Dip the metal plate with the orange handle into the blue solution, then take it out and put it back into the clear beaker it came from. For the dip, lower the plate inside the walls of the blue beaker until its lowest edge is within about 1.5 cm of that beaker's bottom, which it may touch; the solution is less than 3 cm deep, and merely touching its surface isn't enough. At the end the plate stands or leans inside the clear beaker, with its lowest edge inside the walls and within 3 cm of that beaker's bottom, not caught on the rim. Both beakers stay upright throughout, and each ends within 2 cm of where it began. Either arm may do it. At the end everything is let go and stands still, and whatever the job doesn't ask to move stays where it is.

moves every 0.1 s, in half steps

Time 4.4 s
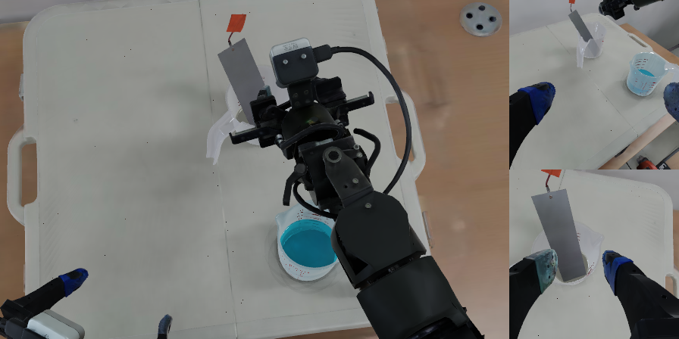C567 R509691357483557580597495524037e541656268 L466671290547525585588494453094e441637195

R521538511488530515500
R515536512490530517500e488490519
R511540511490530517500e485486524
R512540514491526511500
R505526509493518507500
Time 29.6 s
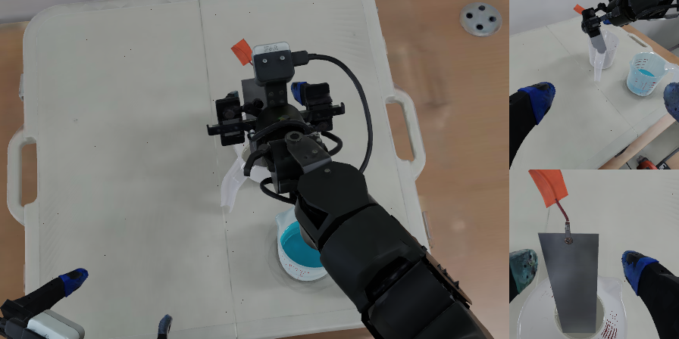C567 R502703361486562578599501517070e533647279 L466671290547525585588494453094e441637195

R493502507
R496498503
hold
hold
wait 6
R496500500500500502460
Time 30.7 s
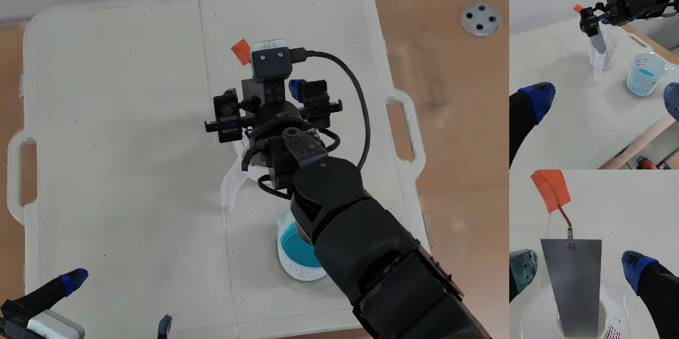C567 R501703362486562577599502517063e531645281 L466671290547525585588494453094e441637195

R494502497500502504460
R496500500500502504474
R498500500500502502488
R500500498500502500488
R500500498500500500488
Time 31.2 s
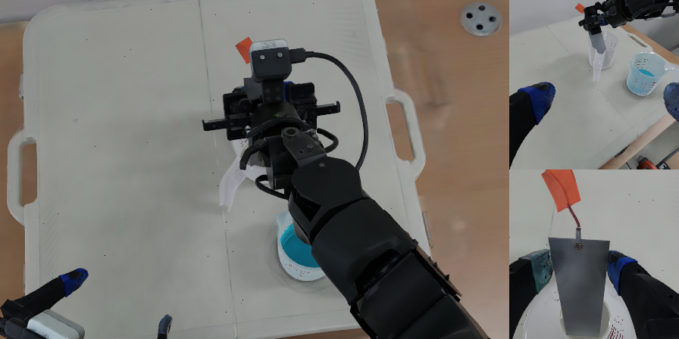C567 R500703363485561578599504516043e532646280 L466671290547525585588494453094e441637195

R500466496512500501490
R503436490524500501490
R506410487534498504490
R510404481534498504490
R509400475532496504490
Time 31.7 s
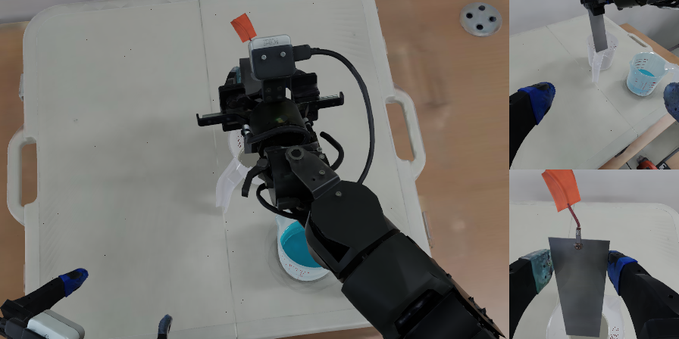C567 R499683360482541589598504518043e542653272 L466671290547525585588494453094e441637195

R508400469528496505490
R521418446524498503490
R531436425520498502490
R532468417512498501490
R531482423508498501490e535518426
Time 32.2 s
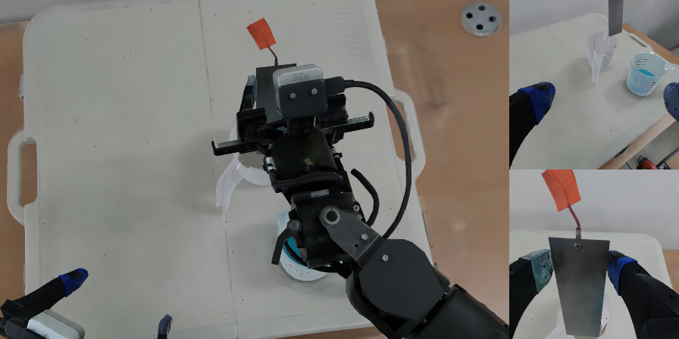C567 R504666346479524595598503520043e555656262 L466671290547525585588494453094e441637195

R528490431506500499490e521518422
R532498431
R530504433
R531504439
R523502458e501502438
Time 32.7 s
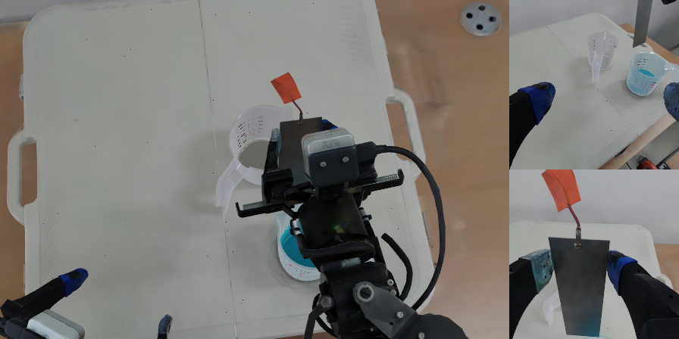C567 R510666332479523595598503520043e561658248 L466671290547525585588494453094e441637195

R518506468e489504436
R516514468
R512514467
R511508475
R510506481e492498463
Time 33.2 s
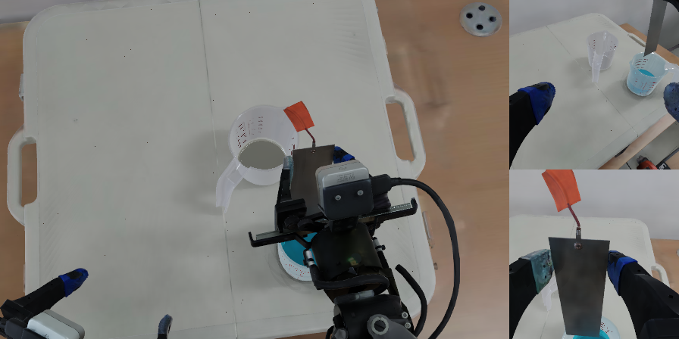C567 R513668325480523595598502521043e561658236 L466671290547525585588494453094e441637195

R510504483e488498462
R508506483
R506504485
R508502487
R505502489
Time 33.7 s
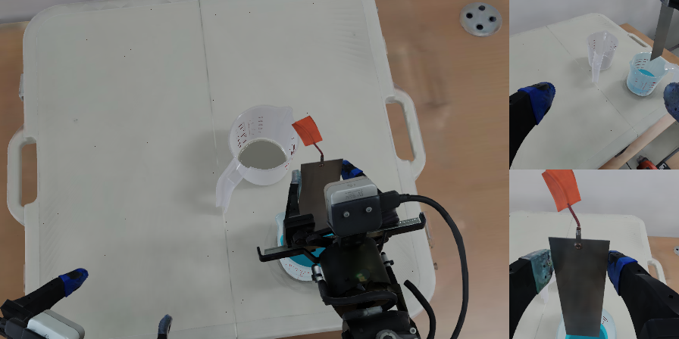C567 R515669322480523595598502520043e560657231 L466671290547525585588494453094e441637195

R503500492e494498483
R502498496e493500487
R502498498
hold
hold
R502528498500496498490
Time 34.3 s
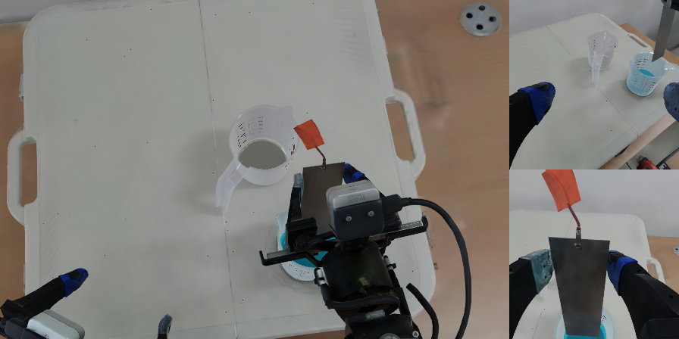C567 R515670321479522595598502521043e560657229 L466671290547525585588494453094e441637195

R502558498500492496490
R506558499497496494490
R504556498498496496490
R500554500502494498490
R502564498497496496490
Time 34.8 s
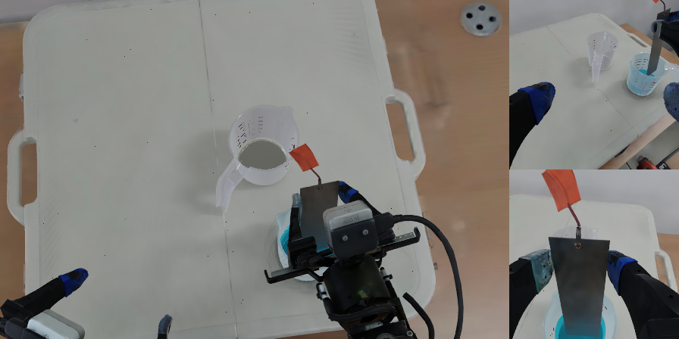C567 R516682321475522594597499526043e560657229 L466671290547525585588494453094e441637195

R502534502
R500524502
R498524502
R498530500
R498524502
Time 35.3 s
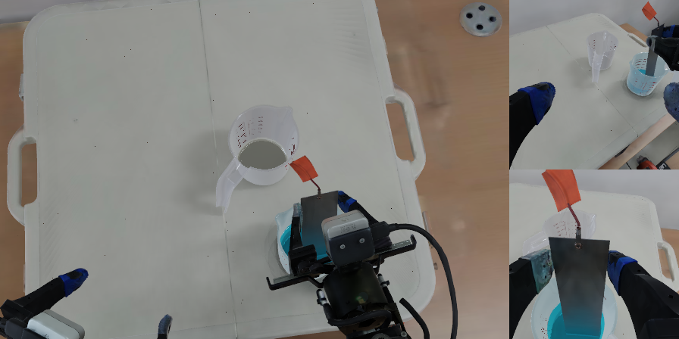C567 R516691321475523594596498526043e558658230 L466671290547525585588494453094e441637195

R498516502
R498514502
R498514502
R498514502
R498514502
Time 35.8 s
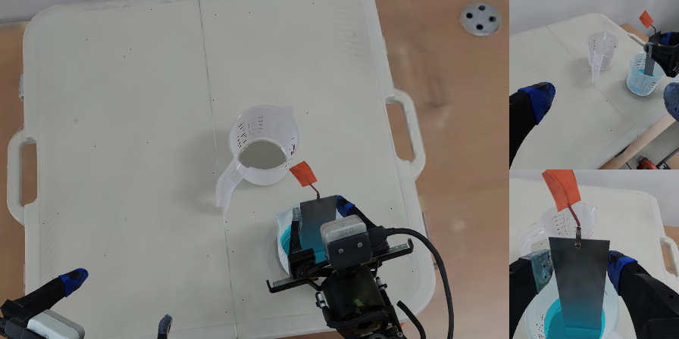C567 R516695321475523594596498526043e557658231 L466671290547525585588494453094e441637195

R498508502
hold
hold
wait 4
R502464500
R506428499
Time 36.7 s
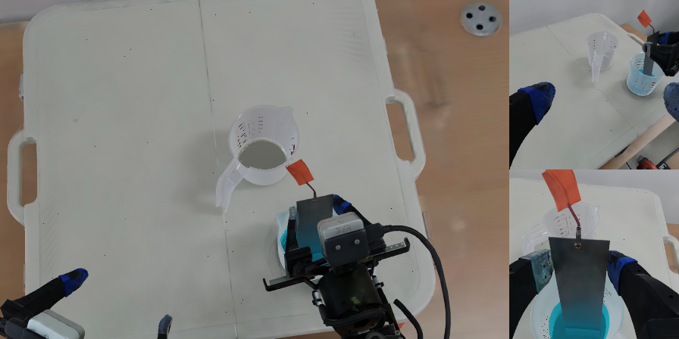C567 R515692321474524594596500526043e557658232 L466671290547525585588494453094e441637195

R506392501502500500490
R508388501498498496490
R488398531500494498490
R473414559498490498490
R467444575498488496490
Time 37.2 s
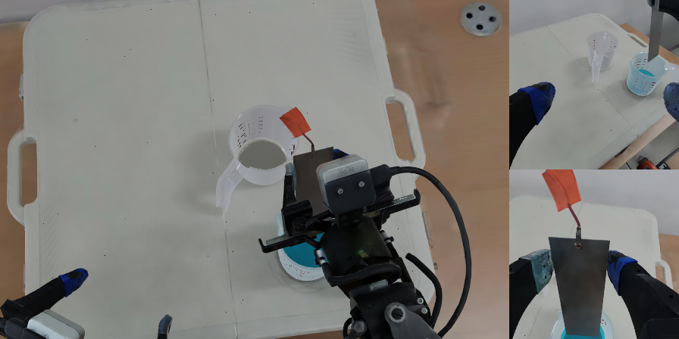C567 R513670328471529591595499531043e560658237 L466671290547525585588494453094e441637195

R467460575502488498490
R468484569496490498490
R481490544
R479494544498494498490
R472506553494492497490
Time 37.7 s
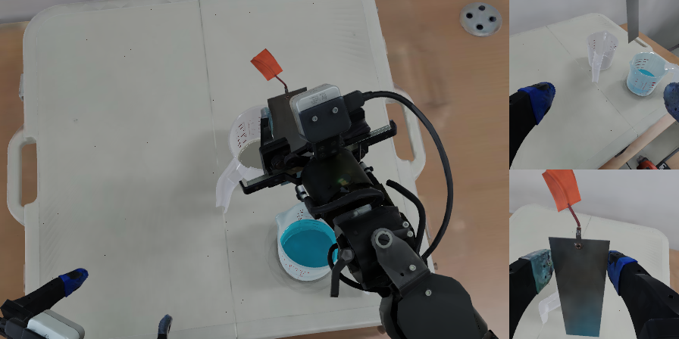C567 R506668341464532588592498538043e555659253 L466671290547525585588494453094e441637195

R466504566494490497490
R479500544498494500490
R481510542498496498490
R474526549494492497490
R471528561494490497490
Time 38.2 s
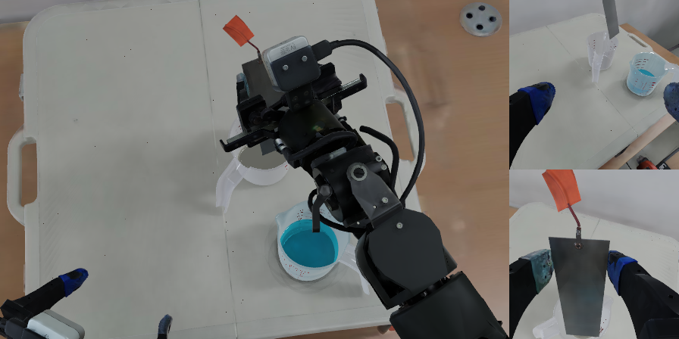C567 R499672354459536583589499545043e549656265 L466671290547525585588494453094e441637195

R478542548496492498490
R486560531496494498490
R492562515494496497490
R500562502494498497490
R500552498
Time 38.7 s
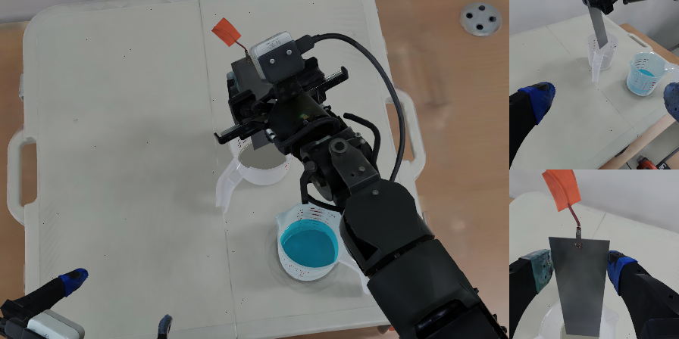C567 R496684360455538581587499549043e544654271 L466671290547525585588494453094e441637195

R503554494
R503538494
R502530496
R500524498
R500526496
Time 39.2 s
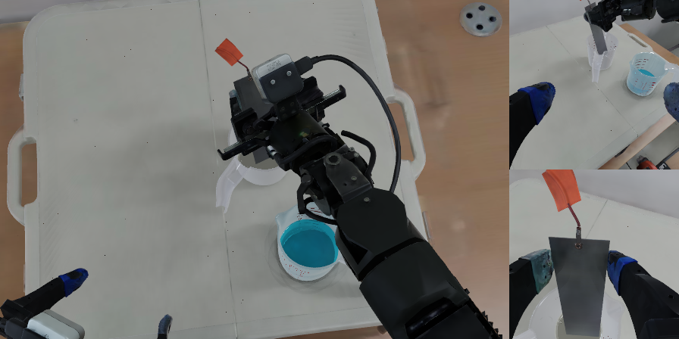C567 R497693359455539581587499549043e542654271 L466671290547525585588494453094e441637195

R500520498e503494508
R500516498e505494511
R506516501
R508518501
R508518499
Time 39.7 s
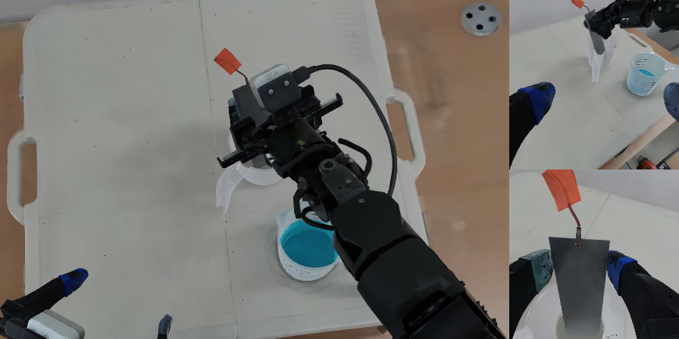C567 R496697358455539580587499549043e542653273 L466671290547525585588494453094e441637195

R506512499
R500504500
hold
hold
hold
hold
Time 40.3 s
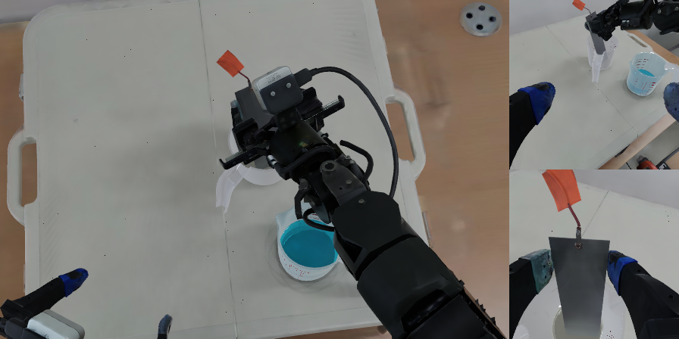C567 R497698358455539580587499549043e541653273 L466671290547525585588494453094e441637195

R500500500500500500528
R500500500500500500528
R500500500500500500519
hold
hold
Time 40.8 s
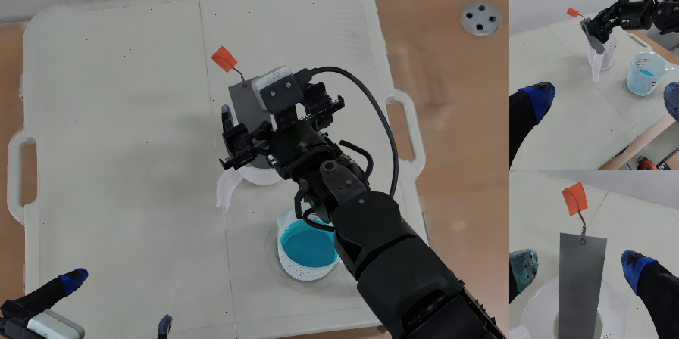C567 R497698358455539580587499549069e542653272 L466671290547525585588494453094e441637195

hold
hold
R513486479
R525470461
R539460446
R552462440
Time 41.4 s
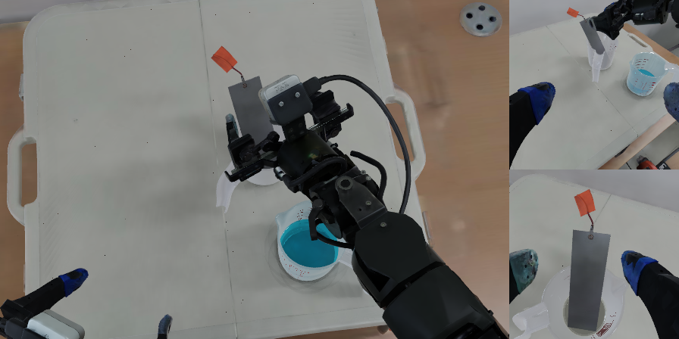C567 R499691351454538580587500550069e550656265 L466671290547525585588494453094e441637195

R546456435
R546454435
R531474461
R516494486
R506504497
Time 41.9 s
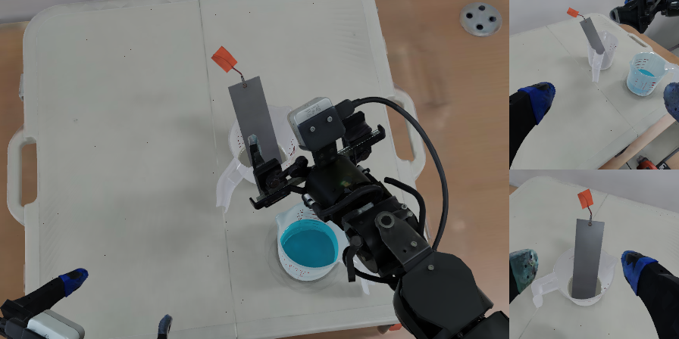C567 R505683341454538580587499550069e560657256 L466671290547525585588494453094e441637195

R506502499
R506502499
R506504499
R506504499
R504502500
hold
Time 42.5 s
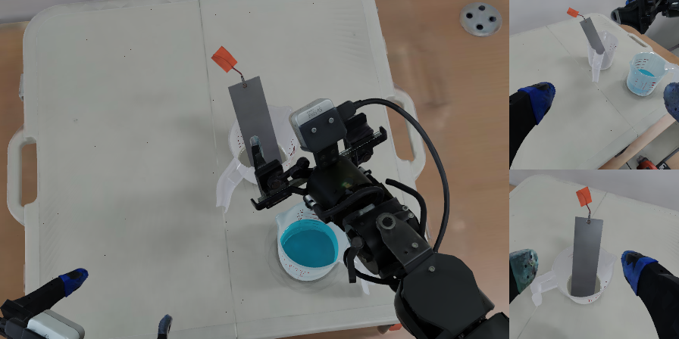C567 R506684341455538580587499549069e560657256 L466671290547525585588494453094e441637195

hold
hold
R511514507490510501467
R523530513482520502467
R524538517480526502480
R514536518480526502500
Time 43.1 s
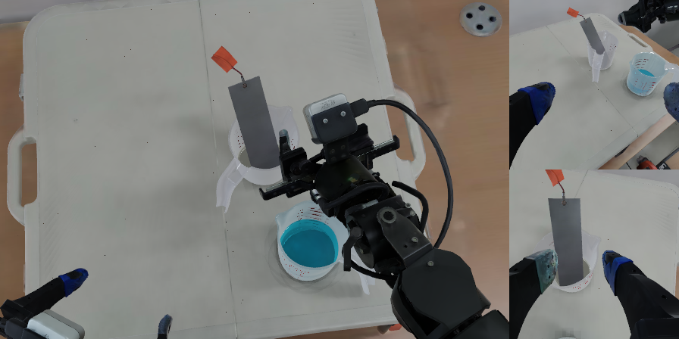C567 R512691343467549581593504536037e558657257 L466671290547525585588494453094e441637195

R508538517479526504500
R504538517479524504500
R500540516480524502500
R498536516482524502500
R493522511488514503500
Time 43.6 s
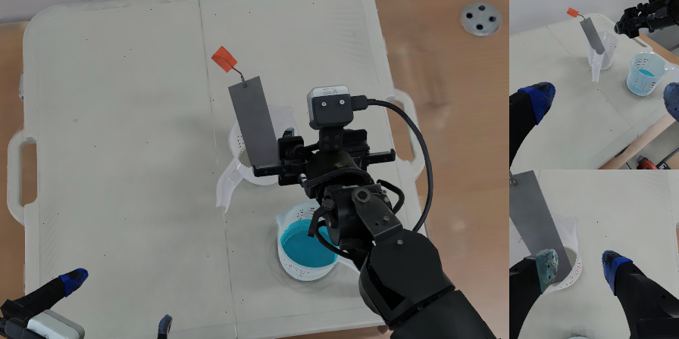C567 R515701346484562576599509514037e550658261 L466671290547525585588494453094e441637195

R491518509496504502500
R493520509
R491522507
R491516507
R489510507
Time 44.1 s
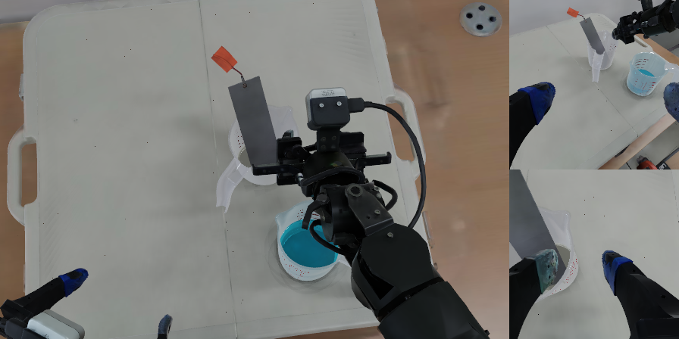C567 R515706347485564576599509512037e547658263 L466671290547525585588494453094e441637195

R489510507
R489510507
R491510507
R489506505
R490500503
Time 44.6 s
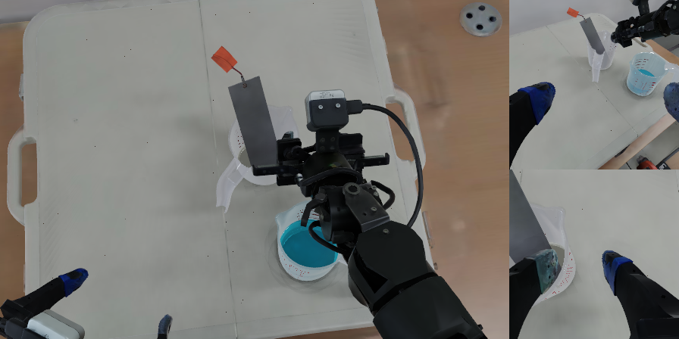C567 R515709348486564576599509512037e545657264 L466671290547525585588494453094e441637195

R490496503e503496506
R490496503e505496507
R492496503
hold
hold
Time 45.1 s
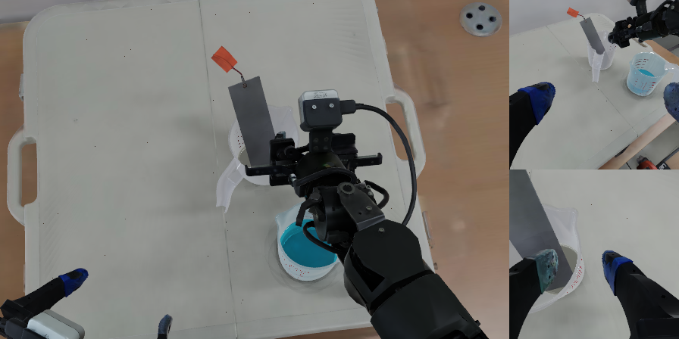C567 R513709348483564575599511513037e545657265 L466671290547525585588494453094e441637195

hold
hold
hold
hold
hold
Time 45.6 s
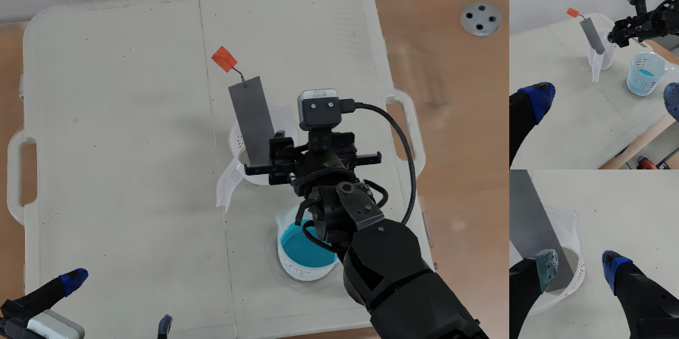C567 R512708348483563576599511513037e545657265 L466671290547525585588494453094e441637195

hold
R502500500500502500463
R502500500500502500463
R500500500500500502478
hold
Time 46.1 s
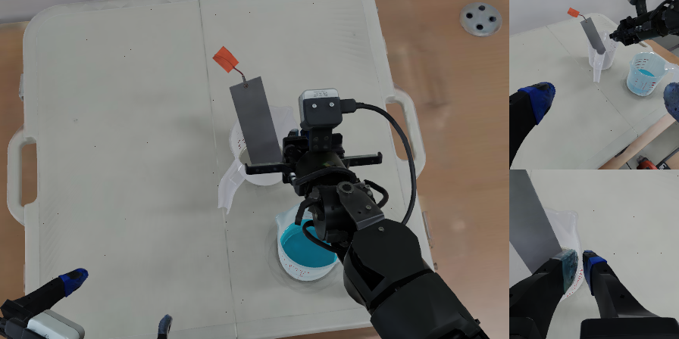C567 R513708348484563576599511512004e545657265 L466671290547525585588494453094e441637195

hold
hold
R496500520500508500497
R494500537500514500497
R495500538498512500497
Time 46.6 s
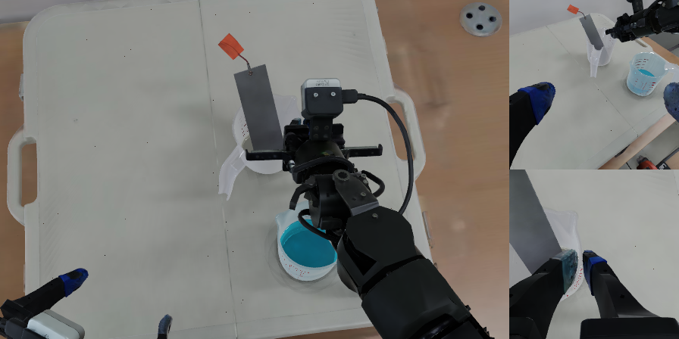C567 R513708353489563577599510507004e542655269 L466671290547525585588494453094e441637195

R490500529498510500497
R495500526500510500497
R491500523500508502497
R492502517498506502497
R492500515498506500497
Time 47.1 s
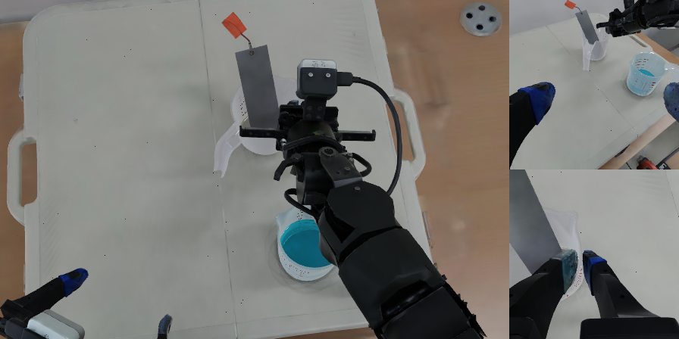C567 R513708359494563578600510500004e536651275 L466671290547525585588494453094e441637195

R492500513
R492500513498504502497
R492500513500506502497
R493500509
R492502501
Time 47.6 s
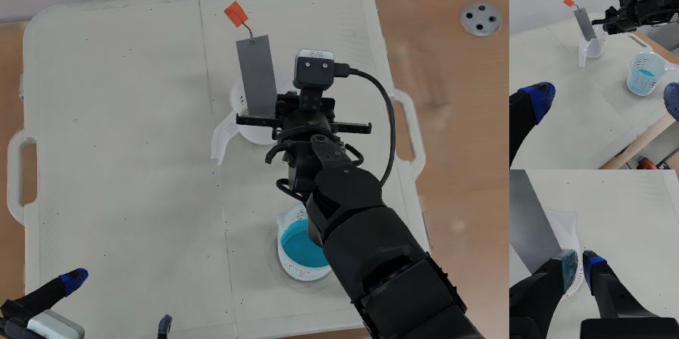C567 R513708362497563578599510496004e532646280 L466671290547525585588494453094e441637195

R492500499
R492502497
R492500497
R492500497
R494500499
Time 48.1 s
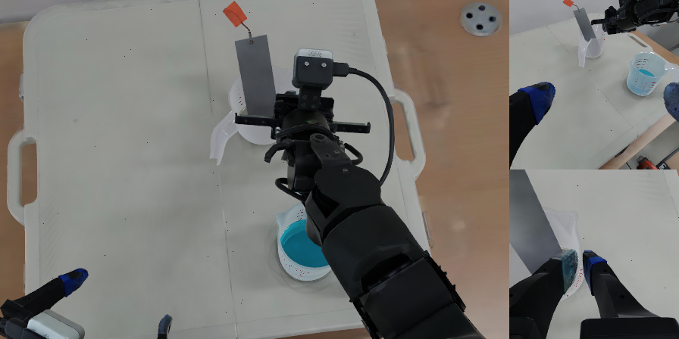C567 R512708362497563578599510496004e531646280 L466671290547525585588494453094e441637195

hold
hold
hold
hold
R498500500498500500533
R498500500498500500533
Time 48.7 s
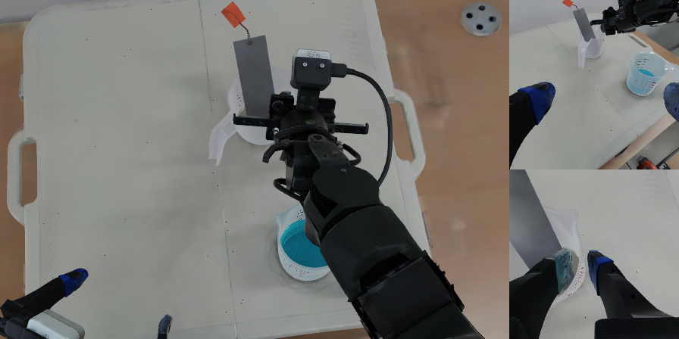C567 R512708362497563577599510496021e531646280 L466671290547525585588494453094e441637195

R500500500500500500523
R504500500500500500505
hold
hold
hold
R501472488
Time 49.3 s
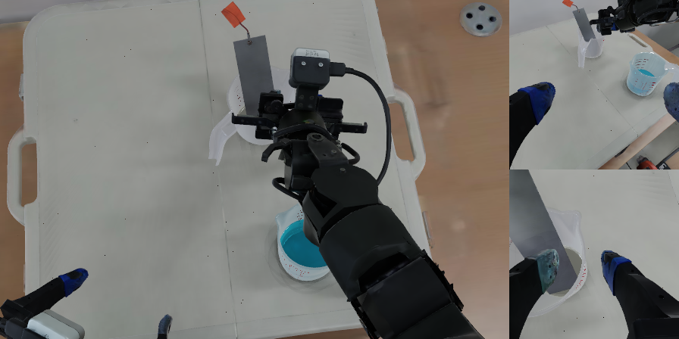C567 R511708362496564577599511496035e532647279 L466671290547525585588494453094e441637195

R503442478
R506422463
R510418449
R506422436
R506426432
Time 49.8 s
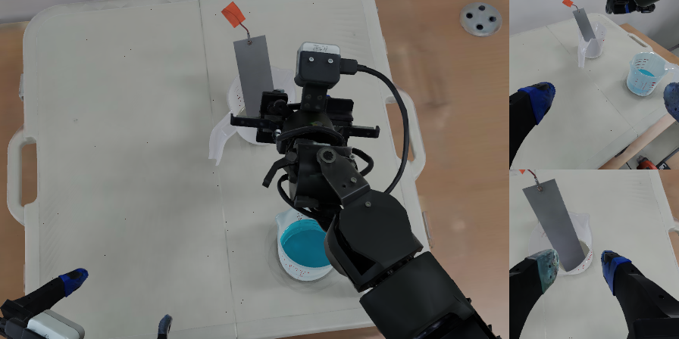C567 R512689351496564577599512495035e544655268 L466671290547525585588494453094e441637195

R503460456
R502486486
R504504497
R506504497
R506504497
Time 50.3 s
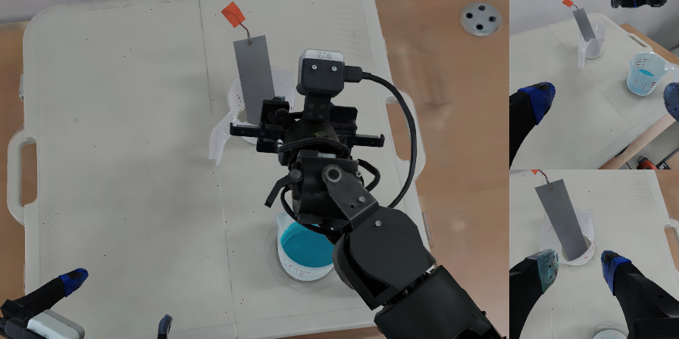C567 R511685348495563577599512496035e547656266 L466671290547525585588494453094e441637195

R506504499
hold
hold
hold
hold
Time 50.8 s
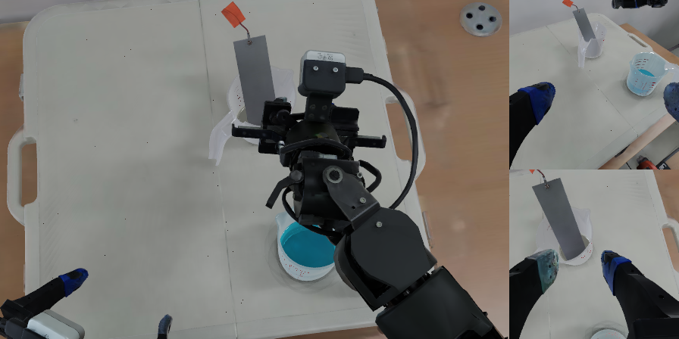C567 R512685347496563577599512496035e548656266 L466671290547525585588494453094e441637195

hold
hold
hold
hold
hold
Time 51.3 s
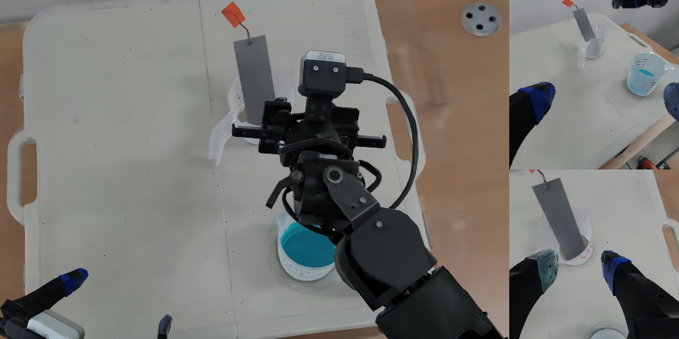C567 R512685347496563577599512496035e548656266 L466671290547525585588494453094e441637195

hold
hold
hold
hold
hold
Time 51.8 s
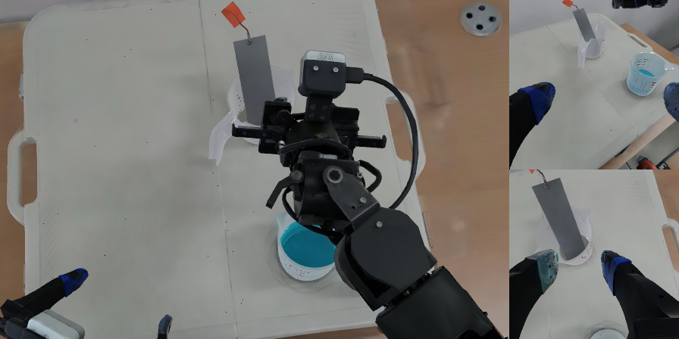C567 R512685347496563577599512496035e548656266 L466671290547525585588494453094e441637195

done
